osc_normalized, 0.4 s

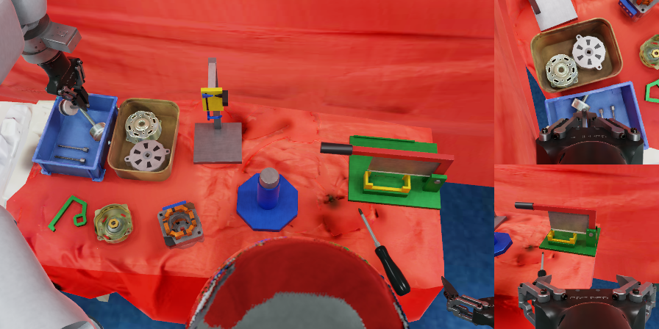R 297 -343 141, 78 23 -58, 26 -97 -3, 102. L 574 441 126, -4 -18 -98, -97 24 -1, 8. Camera -33 21 1107, 46 5 -89, 12 -99 0

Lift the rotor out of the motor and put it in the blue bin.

[0.000, 0.000, 0.000, 0.000, 0.000, 0.000, -1.00, 0.003, 0.001, -0.073, -0.001, -0.002, 0.003, 1.00]
